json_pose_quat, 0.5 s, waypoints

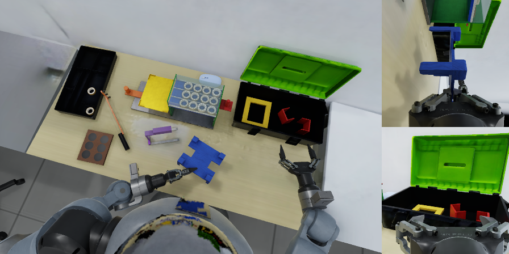R 419 -331 117, 93 27 -26, 28 -96 0, 103. L 231 20 86, 54 -84 -7, 6 -4 100, 5. Camera 124 8 948, 30 8 -95, 25 -97 0
{"right": {"position": [0.419, -0.331, 0.117], "rotation": [0.085, -0.786, -0.111, -0.602], "gripper": 0.103}, "left": {"position": [0.231, 0.020, 0.086], "rotation": [0.657, 0.699, 0.214, 0.183], "gripper": 0.005}}

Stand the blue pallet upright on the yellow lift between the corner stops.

{"left": {"position": [0.255, 0.126, 0.200], "rotation": [0.556, 0.753, 0.059, 0.346], "gripper": 0.000}}
